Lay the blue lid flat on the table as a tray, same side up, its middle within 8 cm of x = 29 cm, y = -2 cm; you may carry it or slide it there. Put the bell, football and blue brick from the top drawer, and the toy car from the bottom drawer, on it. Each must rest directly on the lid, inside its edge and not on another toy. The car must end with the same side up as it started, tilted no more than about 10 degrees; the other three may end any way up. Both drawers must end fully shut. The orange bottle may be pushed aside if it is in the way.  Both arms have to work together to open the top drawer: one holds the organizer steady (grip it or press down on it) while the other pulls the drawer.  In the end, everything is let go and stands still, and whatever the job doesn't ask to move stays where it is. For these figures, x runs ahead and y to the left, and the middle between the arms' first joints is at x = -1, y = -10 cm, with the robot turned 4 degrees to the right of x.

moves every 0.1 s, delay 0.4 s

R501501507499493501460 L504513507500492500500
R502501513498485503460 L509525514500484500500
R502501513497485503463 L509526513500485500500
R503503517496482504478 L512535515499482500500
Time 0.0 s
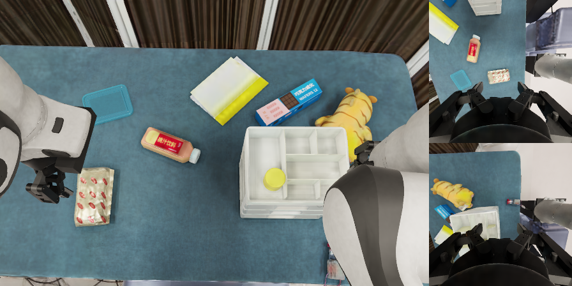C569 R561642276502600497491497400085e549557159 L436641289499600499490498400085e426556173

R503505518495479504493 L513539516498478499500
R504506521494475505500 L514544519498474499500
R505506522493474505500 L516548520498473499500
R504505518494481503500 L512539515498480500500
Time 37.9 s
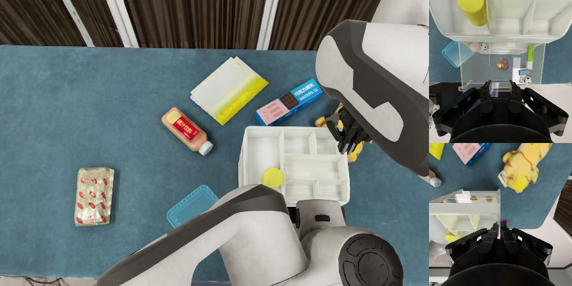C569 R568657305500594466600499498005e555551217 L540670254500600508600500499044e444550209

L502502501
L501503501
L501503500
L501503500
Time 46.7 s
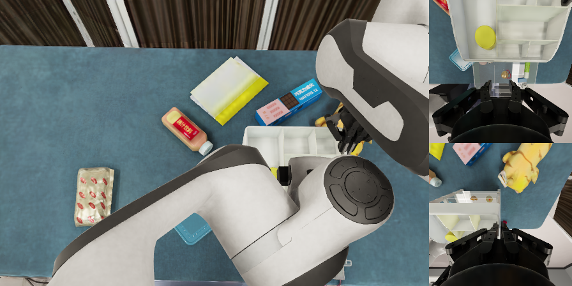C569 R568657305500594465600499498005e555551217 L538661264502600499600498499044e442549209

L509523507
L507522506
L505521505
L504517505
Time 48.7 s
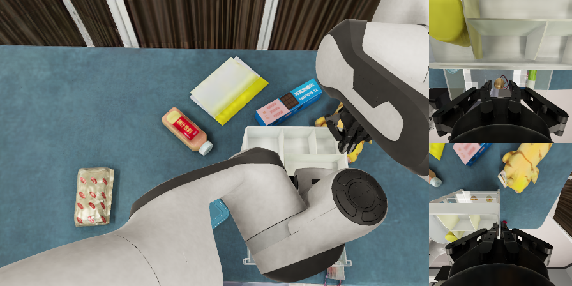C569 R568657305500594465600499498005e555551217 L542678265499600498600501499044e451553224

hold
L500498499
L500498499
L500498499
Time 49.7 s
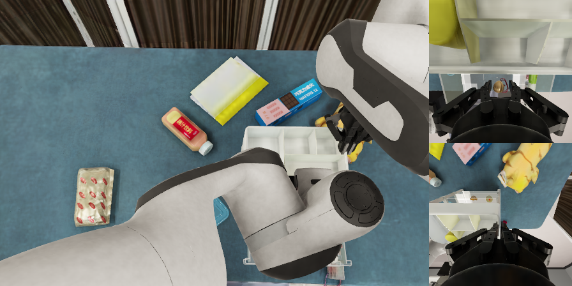C569 R568657305500594465600499498005e555551217 L543680266499600499600501499044e452553225

L496495496
L495495495501500499500
L495495496
L494495497
L494495498
L494496498
L494496498
L494496498
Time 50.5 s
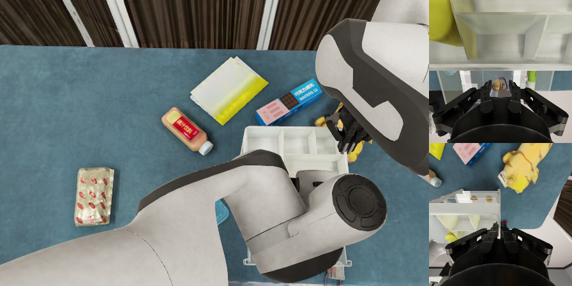C569 R567657305500594465600499498005e555551217 L543680265499600499600501498044e452553225

L496497499
L498498499
hold
hold
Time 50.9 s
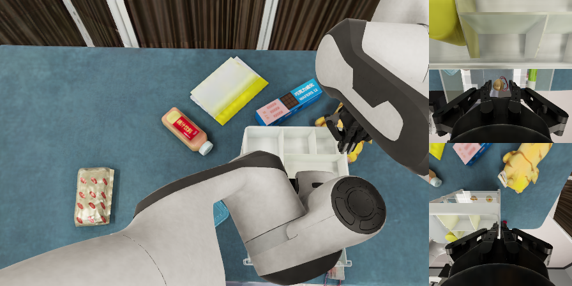C569 R567657305500594465600499498005e555551217 L543679265499600500600501498044e451553224

L501501501
L501502501
L501502501
L501502501
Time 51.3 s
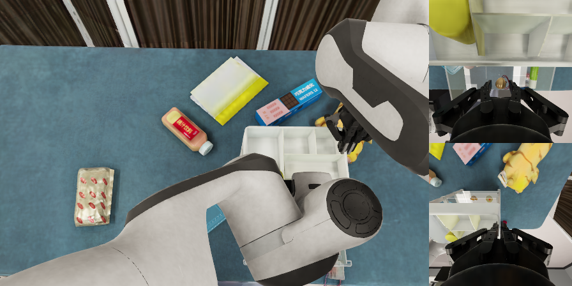C569 R567657305500594465600499498005e555551217 L542678264500600500600500499044e450552222

L502502500
L502502500
L502502500
L502502500
L502503500
L502505500
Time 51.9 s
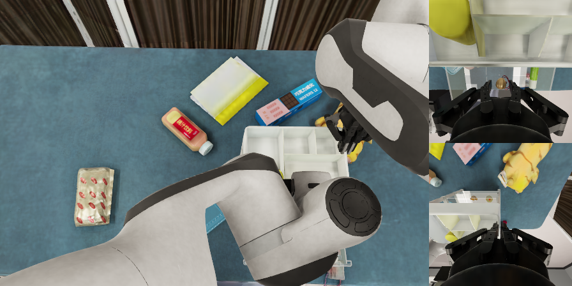C569 R567657305500594465600499498005e555551217 L541678264500600500600500499044e450552222

L502505500
L502505500
L501504500
L501503501
L501502501
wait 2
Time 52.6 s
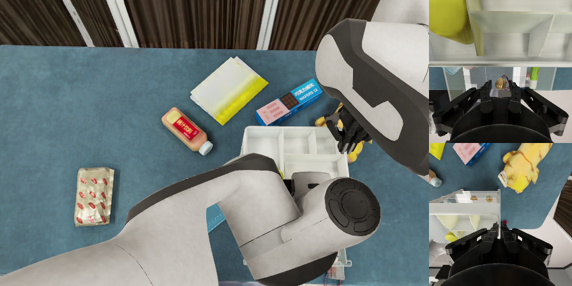C569 R567657305500594465600499498005e555551217 L542679264500600500600500499044e450552222

hold
hold
hold
hold
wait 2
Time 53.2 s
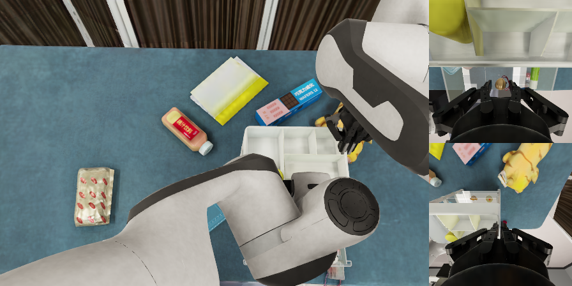C569 R568657305500594465600499498005e555551217 L542680264500600499600500499044e450553223

L501499501500500501460
L501499501500500501460
L500499501500500501460
L501500501500500500472
L500501500500500501475
L500501500500500501475
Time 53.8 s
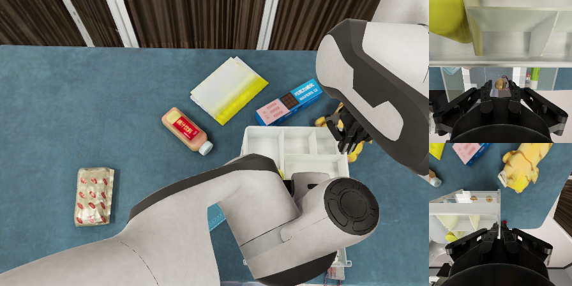C569 R568657305500594465600499498005e555551217 L542680264500600499600500499036e450553223

L500500500500500501475
L499500499
hold
hold
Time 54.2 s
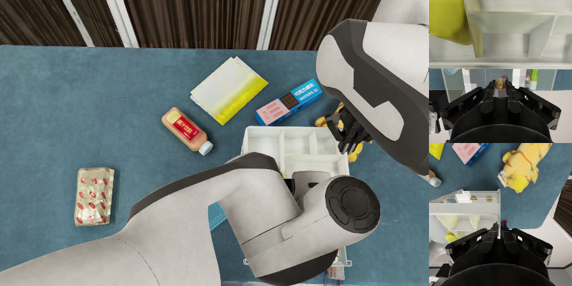C569 R568657305500594465600499498005e555551217 L542680265500600499600500498025e450553223

hold
L494486497500500499490
L490471496500500497490
L494457497500500494490
L497445498501500493490
L489443499503501494490
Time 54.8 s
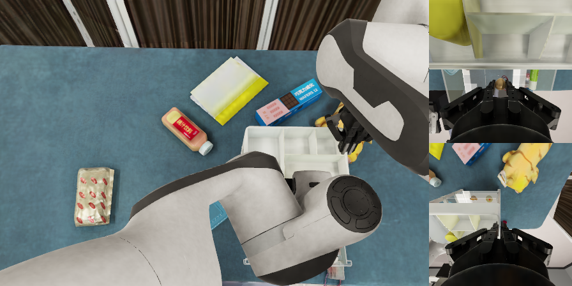C569 R568657305500594465600499498005e555551217 L542680265500600499600500498025e450553223

L480447498504502495490
L465458496504502496490
L452469494504503497490
L446478492504503498490
